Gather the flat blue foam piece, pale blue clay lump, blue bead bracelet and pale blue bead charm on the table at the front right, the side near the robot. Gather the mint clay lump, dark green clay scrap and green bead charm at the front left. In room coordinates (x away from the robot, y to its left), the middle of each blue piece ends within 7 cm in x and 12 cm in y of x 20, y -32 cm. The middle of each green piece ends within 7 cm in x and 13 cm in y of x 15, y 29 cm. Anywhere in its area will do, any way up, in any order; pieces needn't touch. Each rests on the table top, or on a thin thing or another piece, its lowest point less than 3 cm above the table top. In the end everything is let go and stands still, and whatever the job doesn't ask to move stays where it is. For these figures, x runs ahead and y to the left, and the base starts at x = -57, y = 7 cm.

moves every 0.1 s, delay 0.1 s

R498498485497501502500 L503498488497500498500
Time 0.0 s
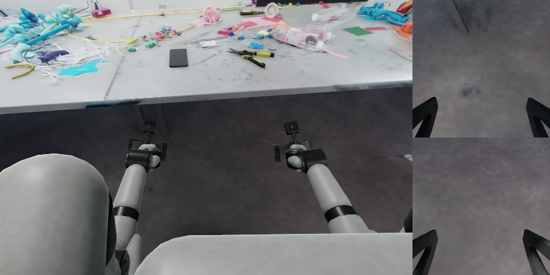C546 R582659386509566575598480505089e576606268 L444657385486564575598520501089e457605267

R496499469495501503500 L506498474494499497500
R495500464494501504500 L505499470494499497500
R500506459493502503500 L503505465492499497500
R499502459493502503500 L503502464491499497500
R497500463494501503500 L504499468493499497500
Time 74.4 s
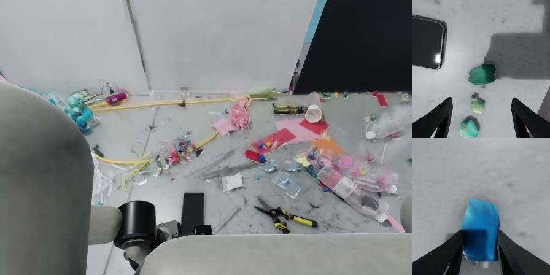C546 R608663278475597508536501593034e623531256 L481644285516599503519500402059e417539267

R501506500
R500503501
R500500501
R501499502
R501499502
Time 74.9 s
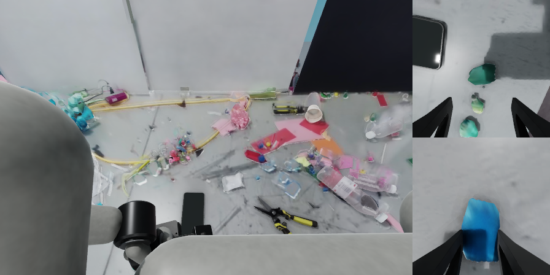C546 R608665278475597508536501593034e624533256 L481644285516599503519500402059e417539267

R501499502
R501499502
hold
hold
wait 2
R500500500500501500520
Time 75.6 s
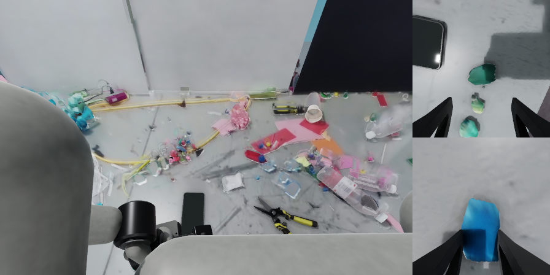C546 R609665278475597509535501594034e623532256 L481644285516599503519500402059e417539267

R500499500500501500520
R500479500500500500514
R500459500
R501446502
R503446504
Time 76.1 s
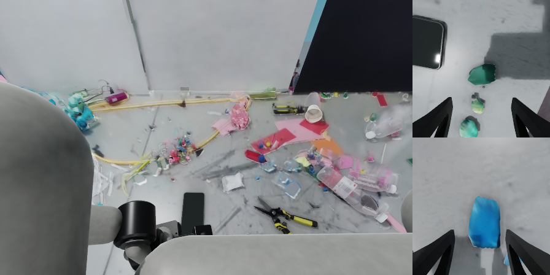C546 R608656278475596508535501594053e622525258 L481644285516599503519500402059e417539267

R501467501
R500487502
R497499500
R497500499
R497500500
R497500500
R498499499
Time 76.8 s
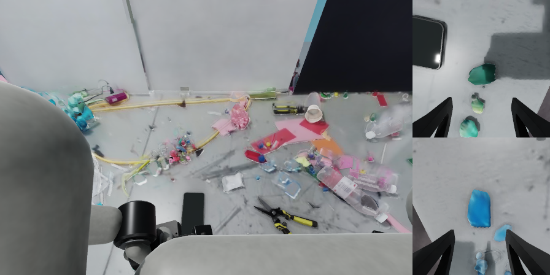C546 R609645279476597509535500594053e618512260 L481644285516599503519500402059e417539267

hold
hold
hold
hold
hold
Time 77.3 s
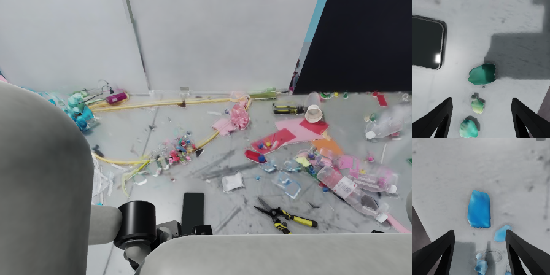C546 R609645279476597509535500594053e618513259 L481644285516599503519500402059e417539267

hold
hold
hold
hold
hold
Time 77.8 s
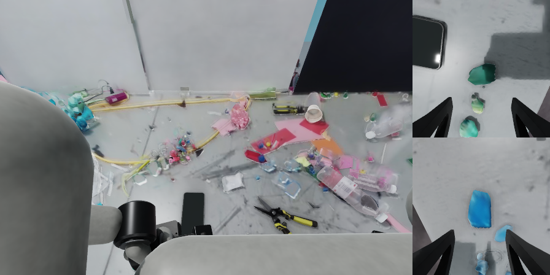C546 R609645278476597509535500594053e618513259 L481644285516599503519500402059e417539267

hold
hold
hold
hold
hold
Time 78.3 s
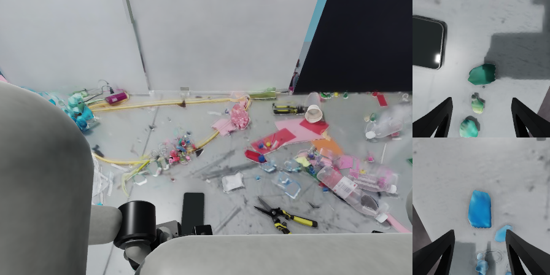C546 R609645278476597509535500594053e618513259 L481644285516599503519500402059e417539267

done
